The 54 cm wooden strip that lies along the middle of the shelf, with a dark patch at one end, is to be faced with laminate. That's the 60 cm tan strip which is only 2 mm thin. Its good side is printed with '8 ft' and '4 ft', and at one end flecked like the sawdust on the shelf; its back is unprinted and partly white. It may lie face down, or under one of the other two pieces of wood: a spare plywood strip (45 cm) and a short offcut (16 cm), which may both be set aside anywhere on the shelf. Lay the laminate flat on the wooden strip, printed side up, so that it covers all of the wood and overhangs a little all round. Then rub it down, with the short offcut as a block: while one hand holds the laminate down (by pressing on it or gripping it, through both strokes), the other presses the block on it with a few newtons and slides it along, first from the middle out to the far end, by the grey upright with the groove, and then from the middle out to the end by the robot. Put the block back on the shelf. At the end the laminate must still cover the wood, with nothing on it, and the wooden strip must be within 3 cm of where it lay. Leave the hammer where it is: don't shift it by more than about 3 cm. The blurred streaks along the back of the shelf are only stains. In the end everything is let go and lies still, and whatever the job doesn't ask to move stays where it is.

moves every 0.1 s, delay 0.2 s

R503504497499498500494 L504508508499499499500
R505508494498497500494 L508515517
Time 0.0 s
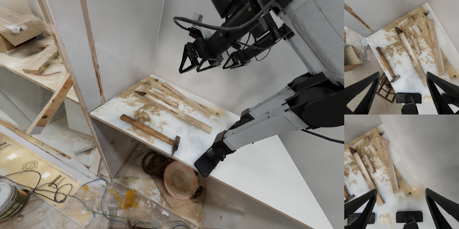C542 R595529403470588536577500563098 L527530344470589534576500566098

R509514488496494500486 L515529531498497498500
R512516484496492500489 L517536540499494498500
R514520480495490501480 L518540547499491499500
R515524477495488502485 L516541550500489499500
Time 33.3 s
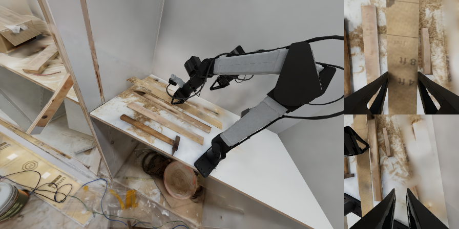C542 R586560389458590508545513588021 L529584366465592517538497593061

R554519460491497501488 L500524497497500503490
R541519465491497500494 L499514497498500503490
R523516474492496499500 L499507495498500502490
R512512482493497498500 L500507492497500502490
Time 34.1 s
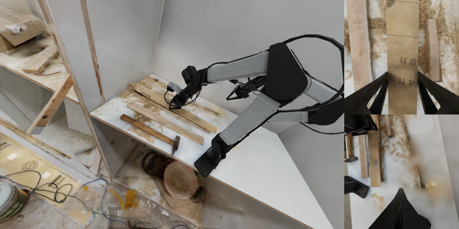C542 R610563378453588504544520588000 L529594367464592517539498592061

R504506492496499499500 L500501497
R502503495 L501501497
R501501497 L501501498
L501501498
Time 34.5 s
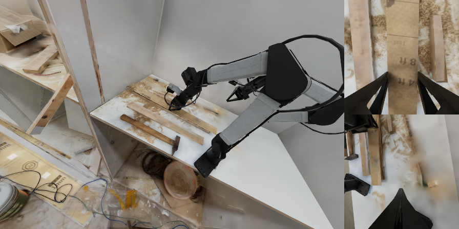C542 R611565376454589500543522587000 L530595366463592515538500592061

L501501498
hold
hold
hold
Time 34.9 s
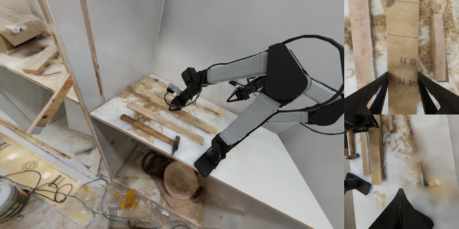C542 R611565375454589499543523587000 L530595365463592514539501592061

hold
L503504503500499500490
L505507505501498501490
L505509505
L504509506501497501490
L500507506502497501490
L498506506502497501490
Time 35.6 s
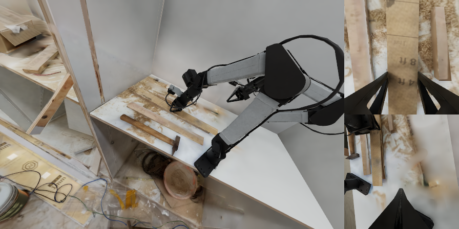C542 R611565375454589499543523587000 L532597365464592513539502592061

L497506504502498501490
L498506504502498501490
L499505503
L499504502
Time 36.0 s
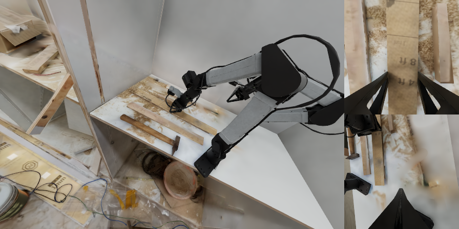C542 R611565375454589499543523587000 L532599366463592513538502592061

L499504502
L499504502
L499504502
L500504501
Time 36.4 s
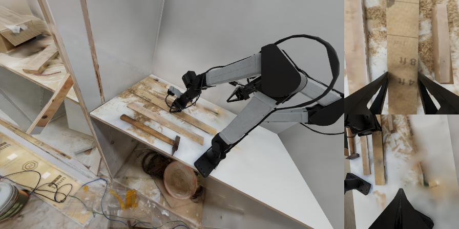C542 R611565375454589499543523587000 L532599366463592514538502592061

L500504500
L501503499
L501504498
L501504498
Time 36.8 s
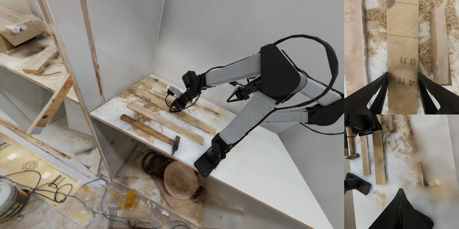C542 R611565375454589499543523587000 L531599367462591515538500593061

L501503498
L501503498
L501503498
L502504497
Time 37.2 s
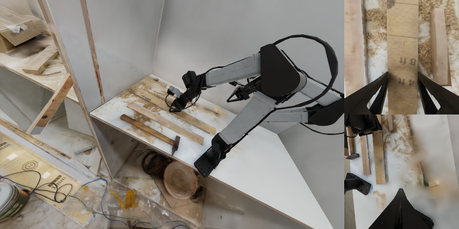C542 R611565375454589499543523587000 L531599367461591515537500593061

L503504495
L503504494
L503505493
L504505494
L504505494
L505505494
L504505494
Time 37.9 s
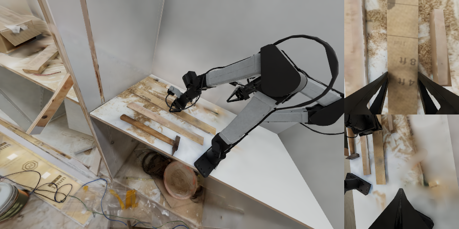C542 R611565375454589499543523587000 L531599367461591516537500593061

L504505494
L504505494
L505505494
L505505495
L505505495
L505505494498500498490
L505505494
L504505494498500498490
L504505494498500497490
L503504495498500497514
L503502497498500497506
L503502498498500497519
L502497499499501498510
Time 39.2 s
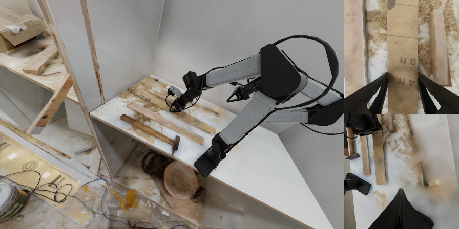C542 R611565375454589499543523587000 L531600367460591515537501593066

L501493501501501499511
L501492501
L501483502
L502474503
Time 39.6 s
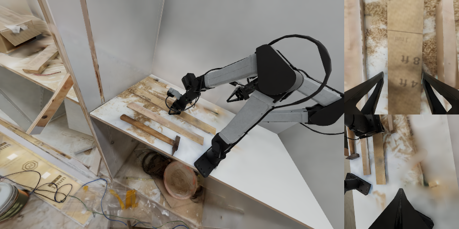C542 R611565375454589499543523587000 L531601366462591513536502593083

L501461506
L500448511503501499500
L501452527501500493489
L505463540498499487489
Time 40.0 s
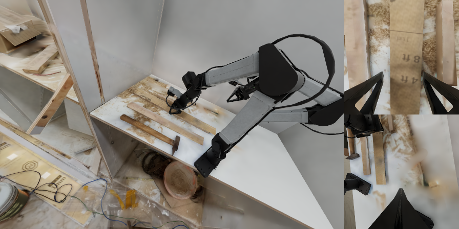C542 R611565375454589499543523587000 L532598366463592511536503593083

L510483550494498481482
L516501548491498476488
L518511529491498479491
L516512514493498484500
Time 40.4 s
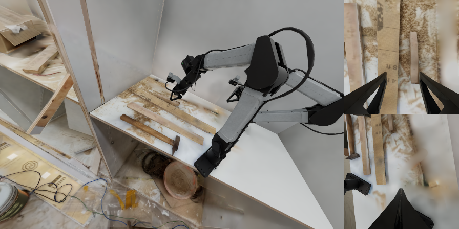C542 R611565375454589499543523587000 L529588383470595512534499594065

L515505499495499490500
L511497499498500494500
L508492500500501496500
L506490502501501497500
